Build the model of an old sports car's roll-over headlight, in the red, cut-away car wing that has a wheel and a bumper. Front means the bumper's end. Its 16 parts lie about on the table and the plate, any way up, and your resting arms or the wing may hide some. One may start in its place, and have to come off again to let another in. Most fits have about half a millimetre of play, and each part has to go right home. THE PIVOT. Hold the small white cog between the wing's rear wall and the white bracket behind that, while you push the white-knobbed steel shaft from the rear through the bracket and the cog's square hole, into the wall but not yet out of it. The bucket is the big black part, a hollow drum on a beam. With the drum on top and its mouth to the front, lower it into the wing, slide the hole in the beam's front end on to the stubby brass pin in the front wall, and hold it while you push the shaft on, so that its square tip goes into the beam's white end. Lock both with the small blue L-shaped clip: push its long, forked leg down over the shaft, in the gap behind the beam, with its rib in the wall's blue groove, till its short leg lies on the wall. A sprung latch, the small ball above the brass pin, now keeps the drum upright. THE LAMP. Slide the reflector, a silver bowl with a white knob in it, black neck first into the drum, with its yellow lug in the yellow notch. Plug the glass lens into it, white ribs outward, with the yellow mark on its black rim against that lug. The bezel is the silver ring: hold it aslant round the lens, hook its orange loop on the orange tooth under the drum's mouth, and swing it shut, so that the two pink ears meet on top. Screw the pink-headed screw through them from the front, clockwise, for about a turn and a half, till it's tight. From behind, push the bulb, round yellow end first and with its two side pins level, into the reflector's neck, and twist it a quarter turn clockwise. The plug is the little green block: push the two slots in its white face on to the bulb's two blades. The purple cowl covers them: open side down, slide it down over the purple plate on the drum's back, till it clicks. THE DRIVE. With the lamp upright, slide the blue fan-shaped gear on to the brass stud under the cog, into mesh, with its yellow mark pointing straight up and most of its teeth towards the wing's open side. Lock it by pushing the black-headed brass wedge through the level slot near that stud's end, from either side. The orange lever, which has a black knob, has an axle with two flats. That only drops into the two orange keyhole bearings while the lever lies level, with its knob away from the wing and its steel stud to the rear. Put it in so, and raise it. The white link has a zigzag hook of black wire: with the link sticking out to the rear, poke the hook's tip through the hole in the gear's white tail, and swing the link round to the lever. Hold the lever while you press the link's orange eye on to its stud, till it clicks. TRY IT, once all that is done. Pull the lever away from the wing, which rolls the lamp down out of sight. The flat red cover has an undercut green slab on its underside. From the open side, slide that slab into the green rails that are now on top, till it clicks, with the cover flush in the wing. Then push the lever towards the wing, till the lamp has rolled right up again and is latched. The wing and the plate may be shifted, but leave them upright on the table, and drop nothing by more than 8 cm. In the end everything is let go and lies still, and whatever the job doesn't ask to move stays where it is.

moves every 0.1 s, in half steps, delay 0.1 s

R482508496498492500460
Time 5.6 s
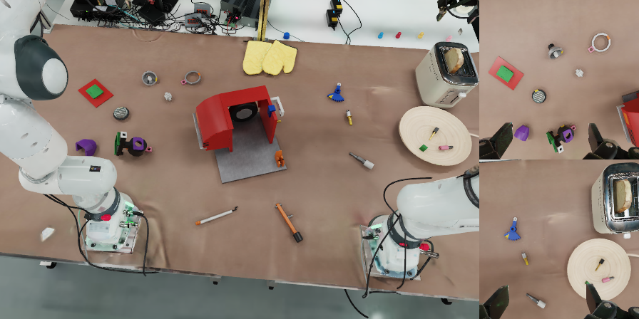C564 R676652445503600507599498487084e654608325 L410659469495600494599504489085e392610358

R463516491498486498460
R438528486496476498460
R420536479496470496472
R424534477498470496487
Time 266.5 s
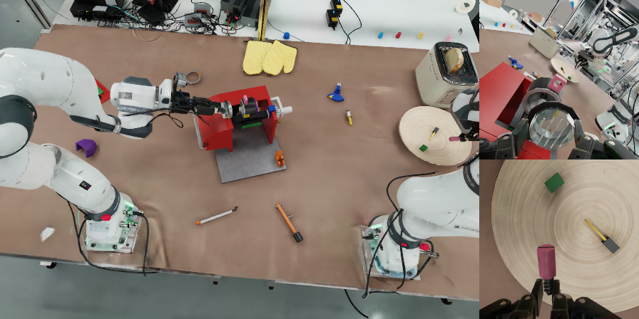C564 R738750399521598493490509599012e667612332 L498709405596527504519445418054e390607333

L531544535519498492490
L530544537510494497490
L527538536508492497490
L527528534506492497490
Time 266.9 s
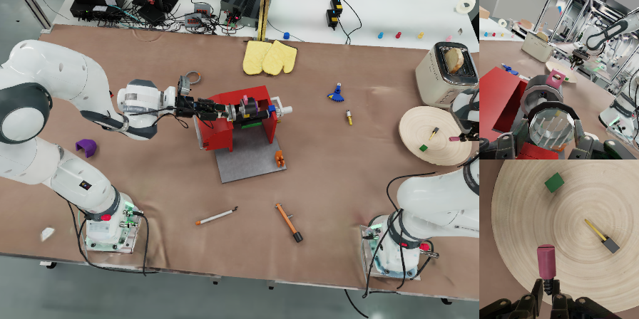C564 R738750399521598493490509599012e667612332 L501714406597524504516450415054e394607339

L529520529506494499490
L531514529504494500490
L533512529504492500490
L529514527504492500490
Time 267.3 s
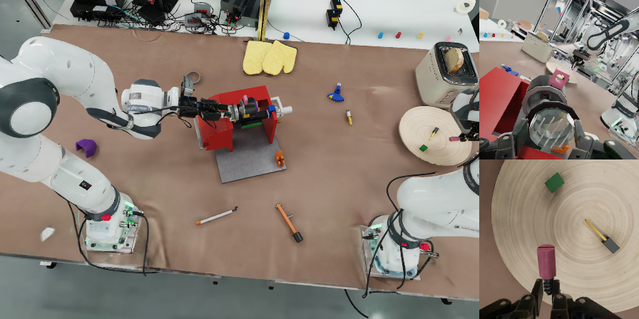C564 R738750399521598493490509599012e667612332 L503714407597523504515451414054e396607342

L524518526504492500490
L518520524504492502490
L514520523504492502490
L512518523504492502490
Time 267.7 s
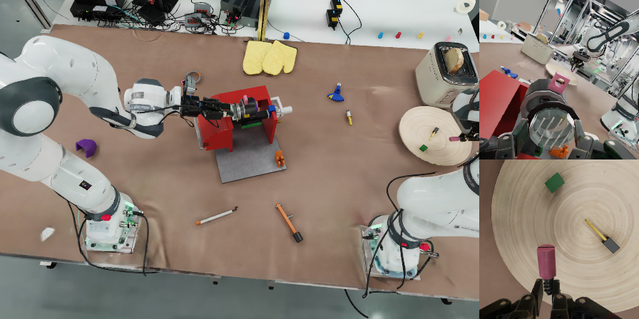C564 R738750399521598493490509599012e667612332 L505714407597523504515450414054e397608343

L512518523504492502490
L512518523504492502490
L512518523504492502490
L512518521504492502490
L512518521504492502490
L510518519504494502490
L508516519504494504490
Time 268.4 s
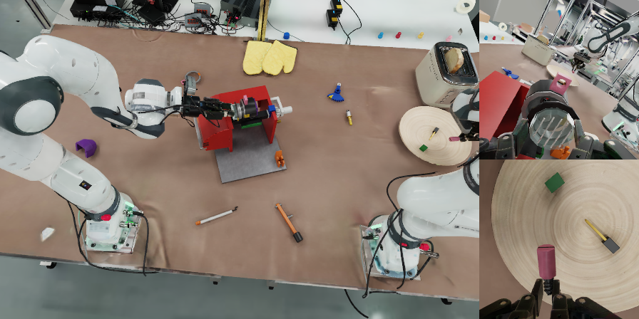C564 R738750399521598493490509599012e667612332 L505714408597522505516451414054e397608344

L508514517502494502490
L506512518502494502490
L505512516502494502490
L505512516502494502490
L505512516502494502490
L505512516502494502490
L505512516502494502490
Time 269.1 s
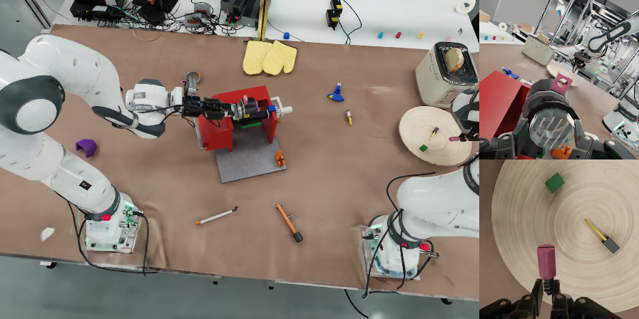C564 R738750399521598493490509599012e667612332 L506715409597522506516451414054e398608345

L505512514
L505510510
L503506508
L500502504
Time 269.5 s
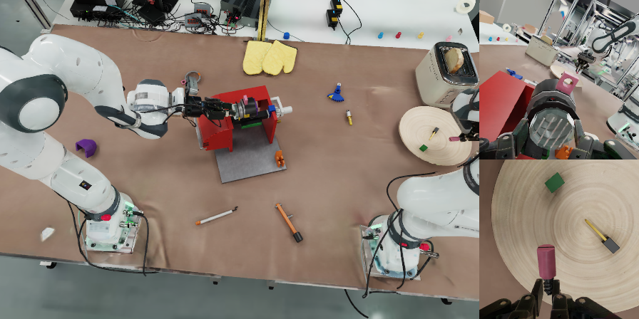C564 R738750399521598493490509599012e667612332 L507716410597523508518452414054e399608346

hold
L496498502
L496496500
L496496500
L496496500
L496496500
L496496500
L496496500
L496496500
L496496500
L496496500
L496496500
L498496500
L498496498
L500496498
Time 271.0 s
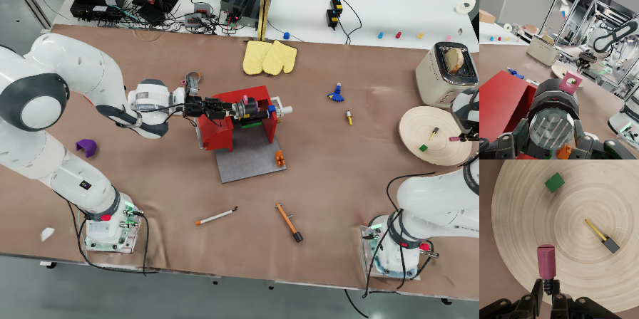C564 R738750399521598493490509599012e667612332 L506716411597523508519452414054e399608346

L500496498
L500496498
L500496498
L500496498
L500496498
L500496498
L500496498
L498496498
L498496498
L498496500
L500494500498500496490
L500494498
L500494498
L500494498
L500494498
L500494498
L500496498
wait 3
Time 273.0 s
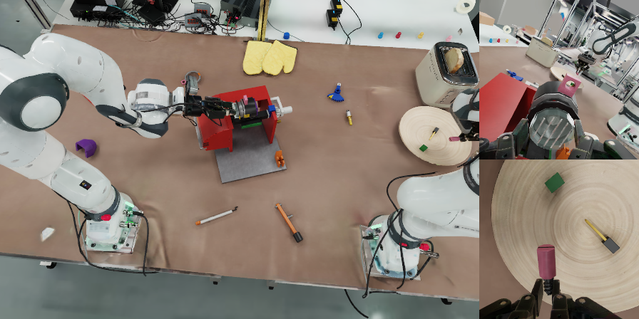C564 R738750399521598493490509599012e667612332 L507716411597522508518452414054e399608346

hold
hold
L498502496
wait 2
L504500502
L510500503
L514500505
L516502504
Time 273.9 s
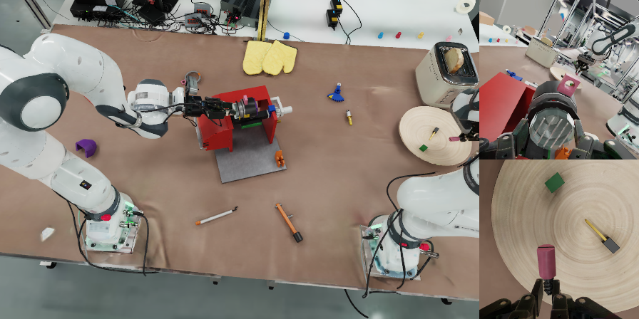C564 R738750399521598493490509599012e667612332 L507716410597521508518451415054e399608346

L518502504
L518502504
L520502498504504502490
L519504492508504503490
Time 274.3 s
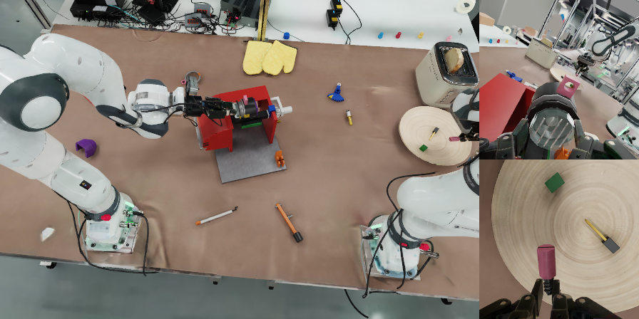C564 R738750399521598493490509599012e667612332 L507715410597521508518451415054e399608346

L516508499506504503490
L510514503507502505490
L509508511498500502490
L510502517492498499490
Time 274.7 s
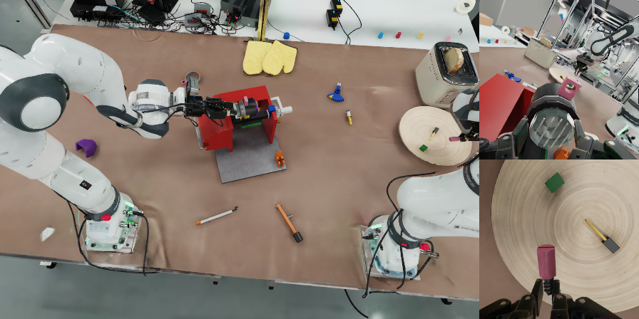C564 R738750399521598493490509599012e667612332 L508715410597521508517451414054e399608346

L513498515492500499490
L517494508494502497490
L519500506500502500490
L523506506504502502490
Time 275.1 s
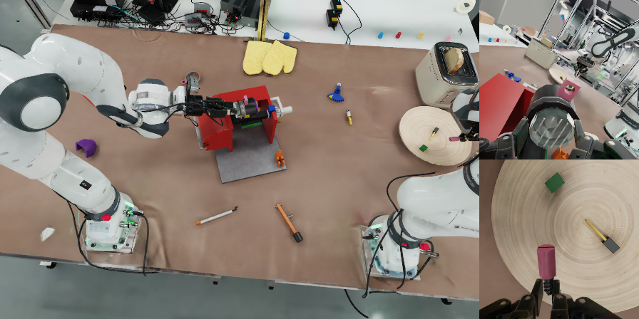C564 R738750399521598493490509599012e667612332 L508714410598521508517449416054e399608346

L523508506506502503490
L523508506506502503490
L523508508506502503490
L523508508506502503490
L523508508506502503490
L523508508506502503490
L523508508506502503490
L523508508
L523508506
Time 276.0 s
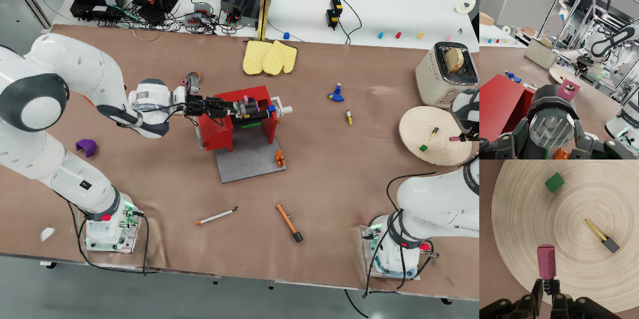C564 R738750399521598493490509599012e667612332 L508715411597521508517450415054e399608346

L522506504
L524506504
L524506504
L524506504
L524506504
L512510501498502502490
L500514498
L498518500501500506490
L496522502505500508490
L497526494497502506490
L501526484486504503490
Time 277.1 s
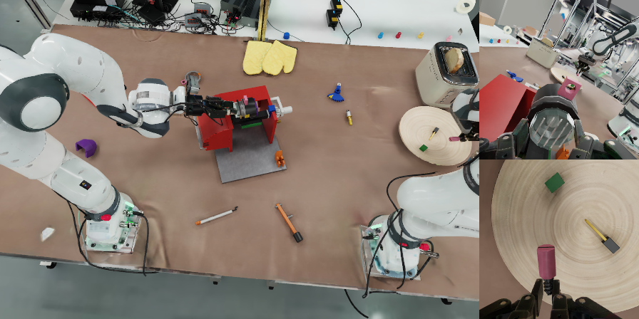C564 R738750399521598493490509599012e667612332 L508715411597522508518452414054e399608346

L499526492494502505490
L496522502505500508490
L500510500500502502490
L508498495492504499490
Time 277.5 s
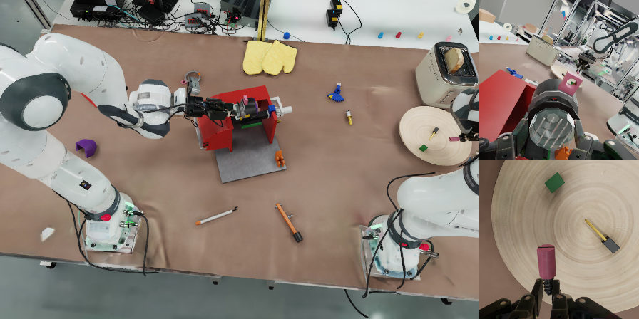C564 R738750399521598493490509599012e667612332 L508717410597523508518451415054e400609347

L510490499496502496490
L512482503500502496490
L512482503
L514482503
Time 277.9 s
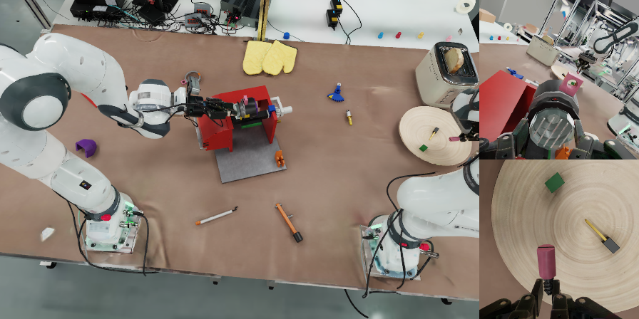C564 R738750399521598493490509599012e667612332 L508717411597523508519451415054e400609347

L514482503
L514482503
L514482503
L514482503
L514482503
L514482503
L514482503
L514482503
L514482503
L514482503
L514482503
L514482503
L514482503
L509480505
L503480506504502496490
L506474503508502495490
L508470501512502495490
L505468510503500494490
L504468518493498491490
L507466511499500492490
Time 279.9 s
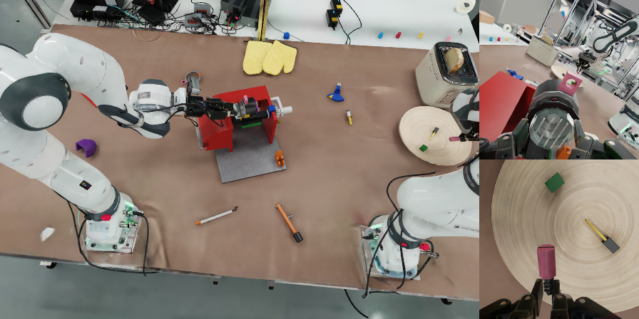C564 R738750399521598493490509599012e667612332 L508717411597523508518452414054e400609347

L511464505507502493490
L509472505501502494490
L507476509493500493490
L507478509491500493490
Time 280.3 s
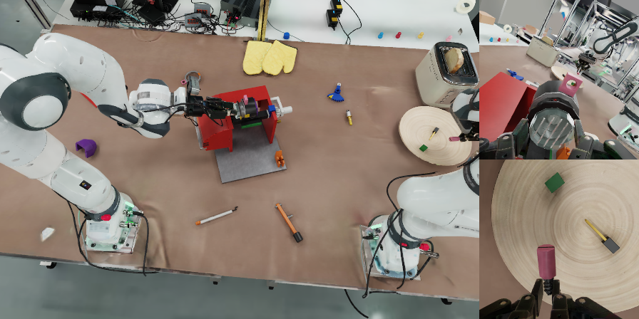C564 R738750399521598493490509599012e667612332 L508716411597523508518452414054e400609347

L509482505495502494490
L510486501500504496490
L512488499
L512486499
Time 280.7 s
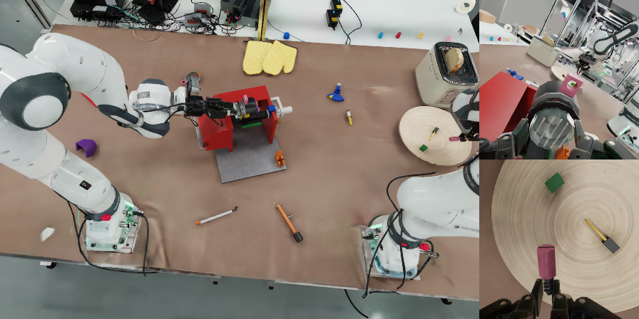C564 R738750399521598493490509599012e667612332 L508716411597522508518450415054e400609347

L514486499
L514486499
L514486499
L514486499
L514486499
L514486499
L514486499
L514486499
L514486499
L514486499
L514486499
L514486499
L514486499
L514486499
L508488499
L504490500502502498490
L498492500
L498492500
L498492500
L500492500
L502492500
L502492500
L502492500
L502492500
L502492500
L502492500
L502492500
L502492500
L502492500
L502492500
L502492500
L502492500
L502492500
L502492500
L502492500
L502492500
L500492500
L500490500
L500488500500502498490
L502488500498502498490
L502486500502502498490
L502486502506502499490
L504486502504502500490
L504486502500502498490
L506486501
L506488501
L506488501
L506488501
L506488501
L506488501
L506488501
L506488501
L506488501
L506488501
L506488501
L506488501
L506488501
L506488501
L506488501
L500488500
L494488499
L490490497
L488490497
L486492495
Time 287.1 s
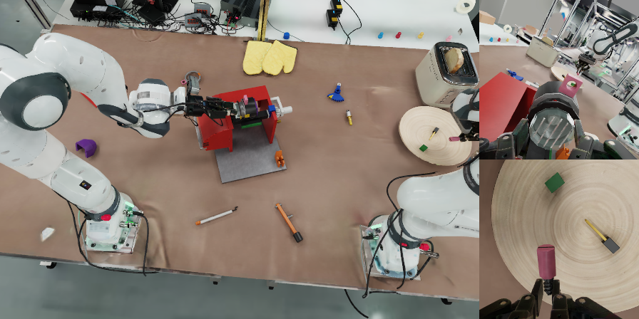C564 R738750399521598493490509599012e667612332 L508716411597522508518451415054e400609347

L487494495
L491498495
L493498495
L495498494
L495498494
L495498494
L495498494
L495498494
L495498494
L495498494
L496498496
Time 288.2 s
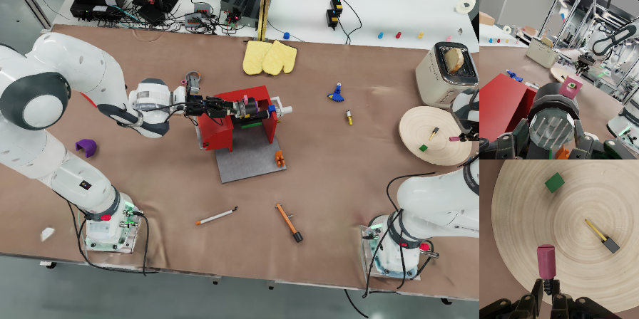C564 R738750399521598493490509599012e667612332 L508716411597521508518451415054e400609347

L496498496
L494502499
L492504499
L492504499
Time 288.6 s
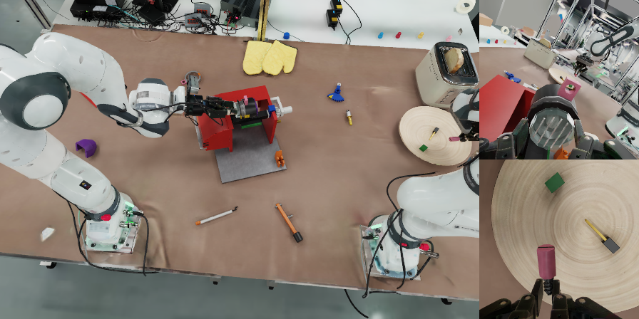C564 R738750399521598493490509599012e667612332 L508715411598521507516451414054e400609347

L492504499
L492504499
L492504499
L492504499
L492504501
L494502501
L494502501
L494502501
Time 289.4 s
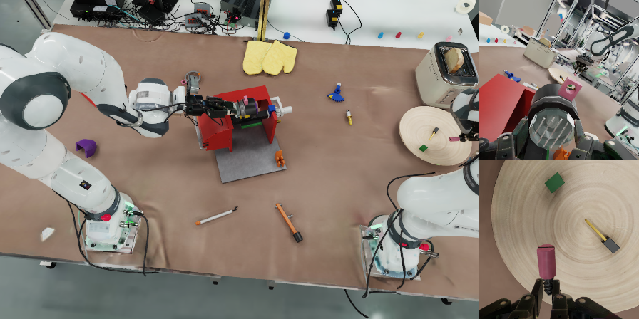C564 R738750399521598493490509599012e667612332 L508715411598521507516450415054e400609347

L494502501
L498504498506498503490
L500508496510498503490
L504508496513498505490
L506510495514498505490
L510510497504498504490
L510508501496496500490
